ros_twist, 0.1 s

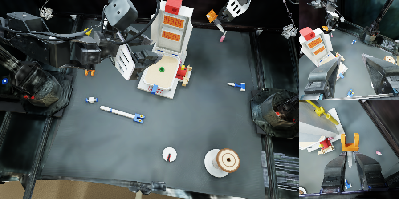R 279 -187 202, 10 46 -88, 83 -53 -18, 13. L -4 34 384, 45 -78 -43, -84 -53 10, 45. Camera -305 21 802, 38 2 -93, 9 -100 1

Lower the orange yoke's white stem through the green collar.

right_twist: {linear: {x: -0.068, y: 0.075, z: 0.090}, angular: {x: 0.21, y: -0.10, z: 0.39}}
right_gripper: {position: 0.000}
left_twist: {linear: {x: 0.023, y: -0.067, z: -0.012}, angular: {x: -0.06, y: -0.01, z: -0.02}}
left_gripper: {position: 0.046}
